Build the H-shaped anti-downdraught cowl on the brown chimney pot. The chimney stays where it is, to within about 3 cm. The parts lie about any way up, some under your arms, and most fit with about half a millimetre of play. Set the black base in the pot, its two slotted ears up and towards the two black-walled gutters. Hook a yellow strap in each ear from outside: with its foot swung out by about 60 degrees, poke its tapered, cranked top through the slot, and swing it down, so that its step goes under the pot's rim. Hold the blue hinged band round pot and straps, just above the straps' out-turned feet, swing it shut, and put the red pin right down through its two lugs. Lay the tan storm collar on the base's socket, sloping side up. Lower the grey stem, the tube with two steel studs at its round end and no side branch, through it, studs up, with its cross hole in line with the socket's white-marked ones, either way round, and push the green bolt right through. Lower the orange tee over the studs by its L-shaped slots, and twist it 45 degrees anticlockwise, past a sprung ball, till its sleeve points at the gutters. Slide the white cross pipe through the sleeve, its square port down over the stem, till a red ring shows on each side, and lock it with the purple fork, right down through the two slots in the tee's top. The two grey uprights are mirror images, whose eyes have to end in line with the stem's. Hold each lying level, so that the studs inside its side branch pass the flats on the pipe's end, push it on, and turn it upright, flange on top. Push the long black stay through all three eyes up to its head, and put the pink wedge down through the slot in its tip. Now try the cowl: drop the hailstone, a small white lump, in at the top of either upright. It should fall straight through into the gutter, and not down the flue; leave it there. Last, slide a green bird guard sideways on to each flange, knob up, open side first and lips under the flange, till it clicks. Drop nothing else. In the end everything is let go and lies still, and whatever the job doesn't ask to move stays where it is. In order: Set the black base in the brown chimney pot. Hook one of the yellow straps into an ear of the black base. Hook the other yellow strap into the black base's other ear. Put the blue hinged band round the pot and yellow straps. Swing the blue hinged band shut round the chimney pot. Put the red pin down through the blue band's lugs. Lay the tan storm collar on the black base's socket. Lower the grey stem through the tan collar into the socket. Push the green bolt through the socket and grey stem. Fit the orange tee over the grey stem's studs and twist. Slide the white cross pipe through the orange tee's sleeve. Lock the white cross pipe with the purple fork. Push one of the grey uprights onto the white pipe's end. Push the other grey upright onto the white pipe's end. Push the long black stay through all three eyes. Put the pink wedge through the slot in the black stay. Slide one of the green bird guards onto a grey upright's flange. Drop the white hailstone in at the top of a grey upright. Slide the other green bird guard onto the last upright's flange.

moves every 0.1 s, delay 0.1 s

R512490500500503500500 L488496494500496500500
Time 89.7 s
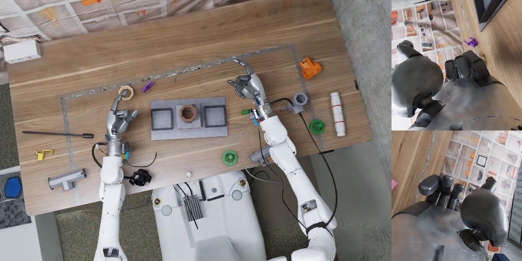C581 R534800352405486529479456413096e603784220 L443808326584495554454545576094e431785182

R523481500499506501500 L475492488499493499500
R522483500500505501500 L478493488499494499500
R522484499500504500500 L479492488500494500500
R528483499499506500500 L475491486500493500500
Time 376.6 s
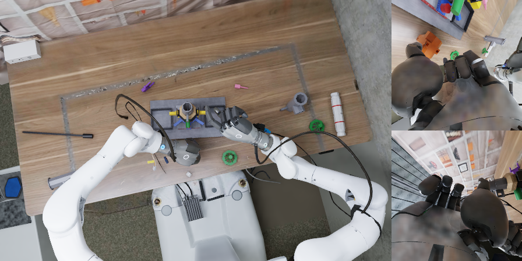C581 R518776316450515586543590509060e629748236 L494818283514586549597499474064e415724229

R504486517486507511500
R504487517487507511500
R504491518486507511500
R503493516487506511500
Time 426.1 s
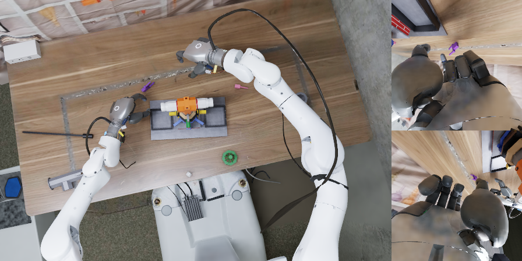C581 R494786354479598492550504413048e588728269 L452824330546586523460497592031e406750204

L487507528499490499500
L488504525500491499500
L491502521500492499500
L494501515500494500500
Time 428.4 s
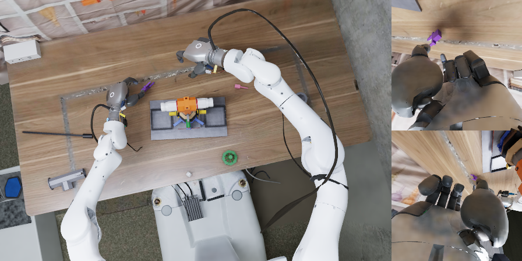C581 R494786354479598492550504413048e588728269 L444828348542585531440500580031e417756216

hold
L503509503
L506517505
L506516503
L502516501
L501514501
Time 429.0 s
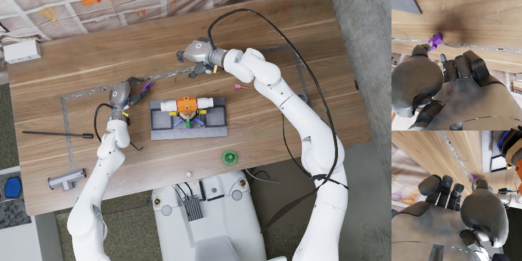C581 R494786354479598492550504413048e588728269 L446832350542585532440500580031e421758218

L504514500
L503513500
L502511500
L501511500
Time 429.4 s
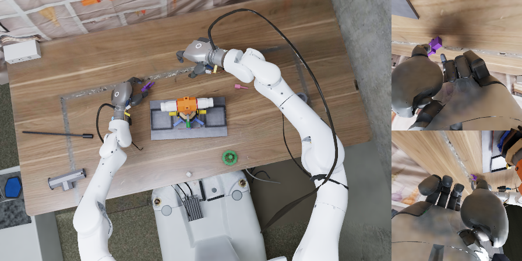C581 R494786354479598492550504413048e588728269 L447836351542585532440500580031e425760220

L501509499
L502509499500501500494
L502509500500501500494
L501508499
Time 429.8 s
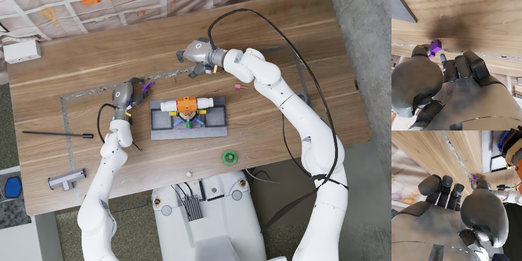C581 R494786354479598492550504413048e588728269 L448838352542585532440499580029e427761221

L500506498
L501504498
L502503499
L502503499
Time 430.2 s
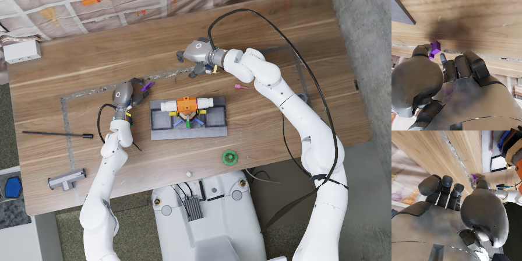C581 R494786354479598493550504413048e588728269 L447839352542585532440499580027e429761222

L502503498
L502503498
L501503498
L500503498
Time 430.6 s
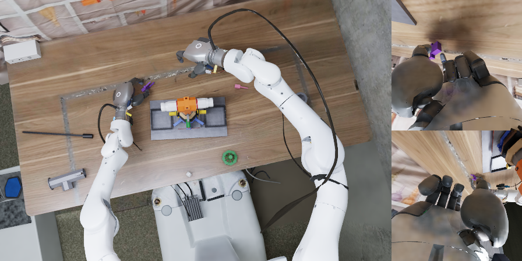C581 R494786354479598493550504413048e588728269 L448839352542585532440500580027e429761222

L500503498
L501503498
L501503498
L501503498
L501503498
L501503498
L501502499
hold
L500500500500500500474
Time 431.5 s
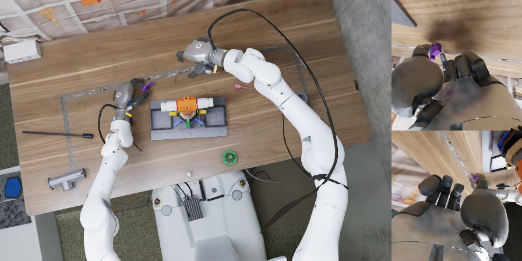C581 R494786354479598493550504413049e588728269 L448840351542585532440500580027e429761222

L500500500500500500474
L500501500500500500493
L500501500500500500493
L500501500500500500493
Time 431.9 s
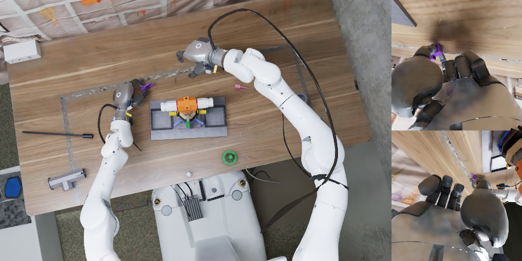C581 R494786354479598493550504413049e588728269 L448840351542585532440500580009e429761222

L500500499
L500500499
L500501500
hold
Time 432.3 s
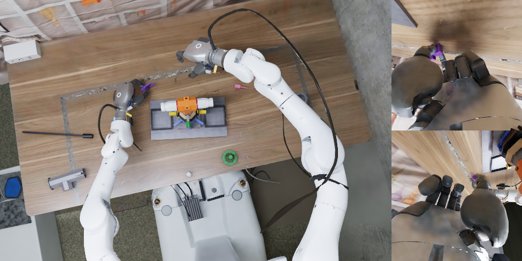C581 R494786354479598493550504413049e588728269 L448840351542585532441500580009e429762222

hold
hold
L500490500
L500479500
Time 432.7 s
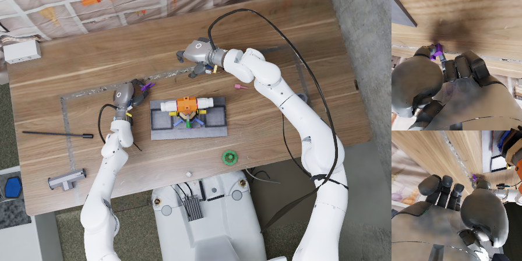C581 R494786354479598493550504413049e588728269 L448840351542585532440500580009e428761222

L500471501
L503470502
L503481502
L503491502
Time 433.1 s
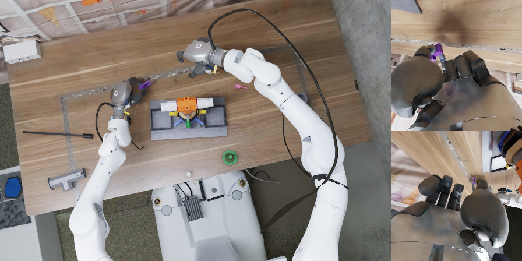C581 R494786354479598493550504413049e588728269 L447831351542585531440500580009e422758219

L501497501
L500498500
L500498500
L500498501
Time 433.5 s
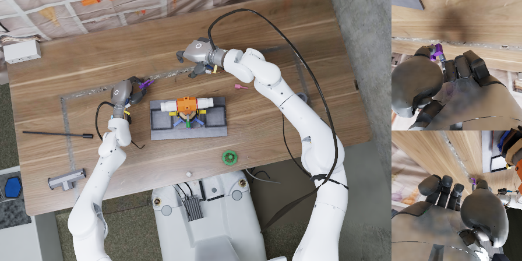C581 R494786354479598493550504413049e588728269 L448830351542585531441500580009e421757219

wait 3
L500498501
hold
hold
L506484500503504503493
L512470500507508505493
L518457500510512507493
L521455497511513508493
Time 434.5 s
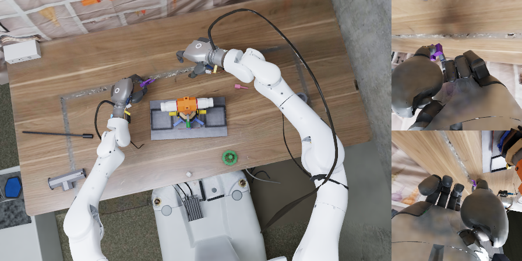C581 R494786354479598493550504413049e588728269 L450823351540585534447492584009e418754218

L522455496512513509493
L523457495512513509493
L523459493511514510493
L522460492511513510493
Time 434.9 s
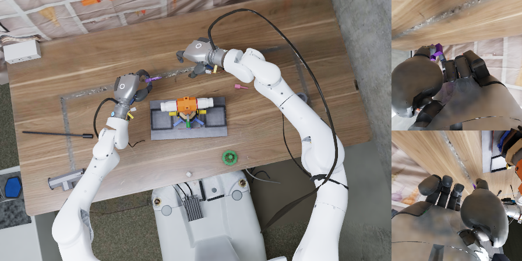C581 R494786354479598493550504413049e588728269 L459806350535584541465472589009e412749215

L521462492511512510493
L521465491511513510493
L520468490511513510493
L518470489511512511493
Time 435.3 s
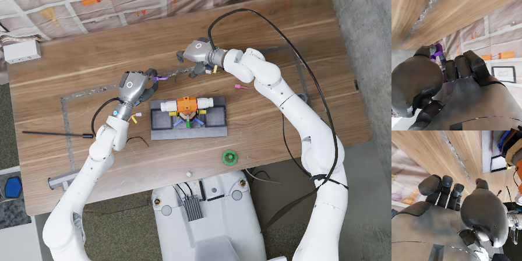C581 R494786354479598493550504413049e588728269 L467791346531582548487454588009e409743214

L519473488511511511493
L520474488511511511493e495494496
L519476487511511511493e495494496
L517476487511511511493
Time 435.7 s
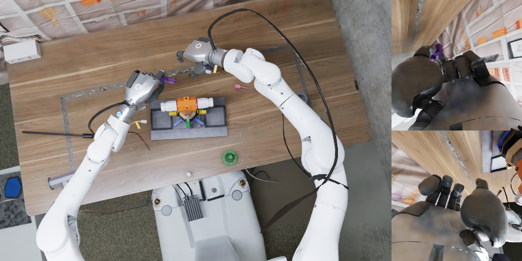C581 R494786354479598493550504413049e588728269 L474781342525579556510440580009e406739213

L515477487511510512493
L516479487511510512493
L516481486511510513493
L515482486511509513493
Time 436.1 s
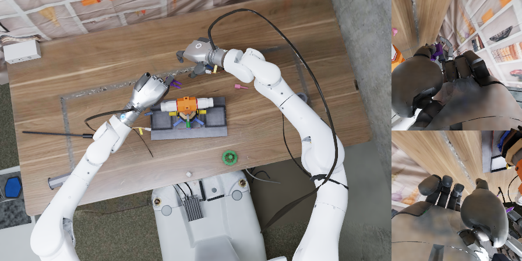C581 R494786354479598493550504413049e588728269 L480773337520573565532432566009e404735212

L514483487511509513493
L514485486510509513493
L512486487510508514493
L511486487511507514493
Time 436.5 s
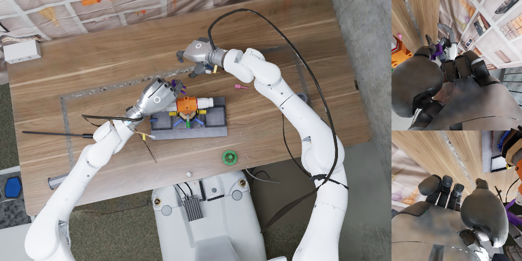C581 R494786354479598493550504413049e588728269 L486767332515566574553432550009e403731211

L511487487511507514493
L511489487511507514493
L509490488510506515493
L508491488510505515493
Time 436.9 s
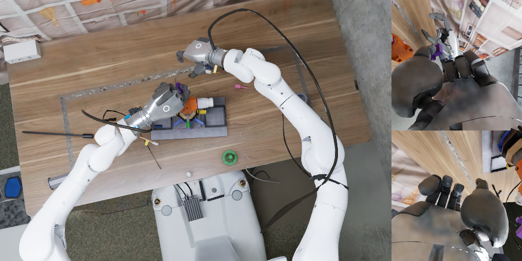C581 R494786354479598493550504413049e588728269 L490762327510556582571438534009e401727210

L508492489511505515493
L508495489511505515493
L507497490511504515493
L506498490511504515493
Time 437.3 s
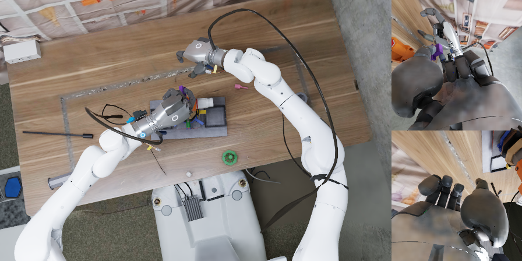C581 R494786354479598493550504413049e588728269 L492760324504543590585451520009e400724208

L505499490511503515493
L504500491511503515493e498501495
L504501491511502515493e498502496
L503500492511502514493
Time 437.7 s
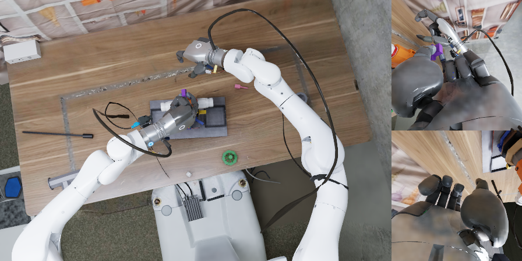C581 R494786354479598493550504413049e588728269 L493759321499528596595469510009e399723207

L503502493510501513493
L502505494510501513493
L503509495506501508493
L502510496
